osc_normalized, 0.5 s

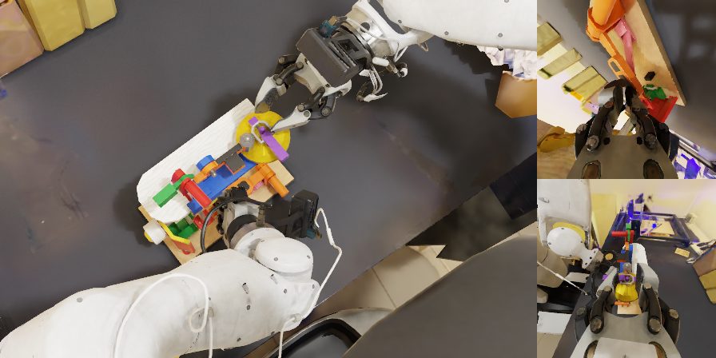R 438 -110 290, -6 98 -20, 100 8 6, 29. L 433 -18 79, 71 -6 -71, -57 55 -61, 0. Camera 208 46 1001, 22 -15 -96, -56 -83 0

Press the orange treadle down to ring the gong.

[0.000, 0.000, 0.000, 0.000, 0.000, 0.000, 0.53, 0.014, 0.000, -0.020, -0.001, 0.000, 0.000, 1.00]
